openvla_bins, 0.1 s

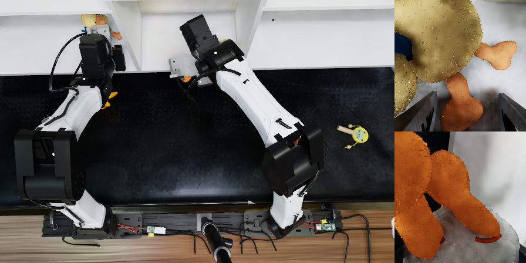R 21 -194 807, -5 -23 97, -18 -95 -24, 69. L -263 -250 860, -8 -63 78, 100 -9 3, 49. Camera 880, 1 -25 -97

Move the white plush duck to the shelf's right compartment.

134 145 123 128 128 128 123 129 135 120 127 128 128 138
